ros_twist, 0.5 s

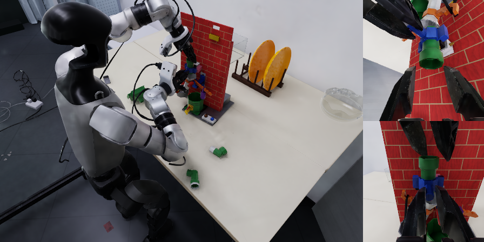R 353 19 191, 97 21 7, 22 -98 -1, 11. L 391 23 234, 40 -30 -87, 56 83 -2, 37. Camera -118 -534 683, 44 54 -72, 77 -64 0

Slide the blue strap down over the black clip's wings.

right_twist: {linear: {x: -0.001, y: 0.002, z: -0.004}, angular: {x: 0.00, y: 0.01, z: 0.00}}
right_gripper: {position: 0.000}
left_twist: {linear: {x: 0.000, y: 0.000, z: 0.000}, angular: {x: 0.00, y: 0.00, z: 0.00}}
left_gripper: {position: 0.037}
